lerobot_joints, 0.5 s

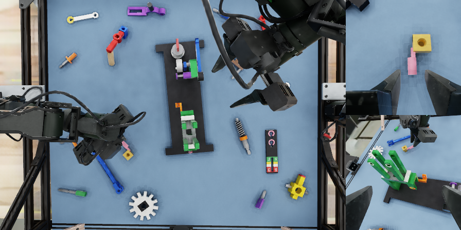R joints -27 89 80 -52 -46 -28, 53 -91 254, -50 62 -61, 87 39 -31, 80. L joints -6 83 34 -19 20 37, -89 185 41, -39 -34 -85, -68 73 1, 28. Camera 4 2 697, -2 3 -100, 0 -100 -3
{"right_j1.pos": -27.2, "right_j2.pos": 89.0, "right_j3.pos": 80.0, "right_j4.pos": -52.5, "right_j5.pos": -46.2, "right_j6.pos": -28.3, "right_grip.pos": 100, "left_j1.pos": -6.1, "left_j2.pos": 82.8, "left_j3.pos": 34.0, "left_j4.pos": -18.5, "left_j5.pos": 20.3, "left_j6.pos": 36.9, "left_grip.pos": 35}

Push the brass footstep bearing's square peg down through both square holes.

{"right_j1.pos": -27.2, "right_j2.pos": 89.0, "right_j3.pos": 80.0, "right_j4.pos": -52.5, "right_j5.pos": -46.2, "right_j6.pos": -28.3, "right_grip.pos": 100, "left_j1.pos": -7.1, "left_j2.pos": 84.9, "left_j3.pos": 33.3, "left_j4.pos": -15.3, "left_j5.pos": 19.8, "left_j6.pos": 35.9, "left_grip.pos": 34}
